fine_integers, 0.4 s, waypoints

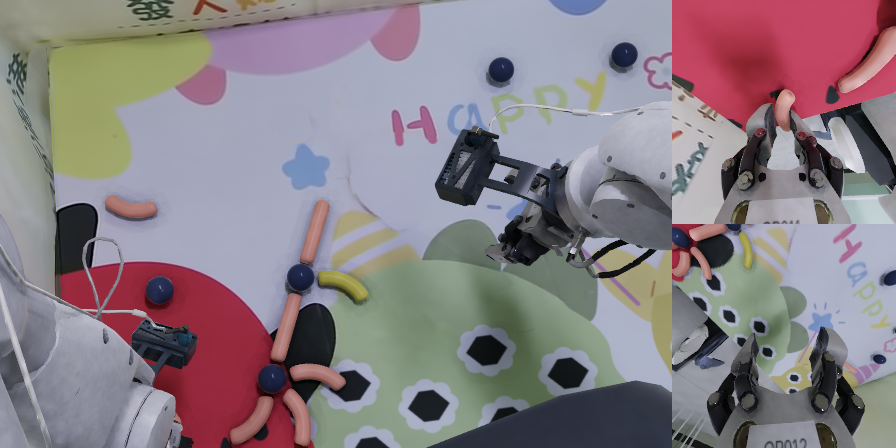R 367 -175 193, 20 28 -94, 81 -58 0, 74. L 213 243 34, 0 1 -100, -41 -91 0, 18. Camera 116 50 1042, 31 -5 -95, -15 -99 0
36723,-17460,19305,-26199,-13520,-4597,7429,21277,24252,3413,-30676,6514,82,1760

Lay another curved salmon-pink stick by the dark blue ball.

36745,-17448,19330,-26222,-13501,-4613,7510,22777,22728,7295,-31024,4922,6,320
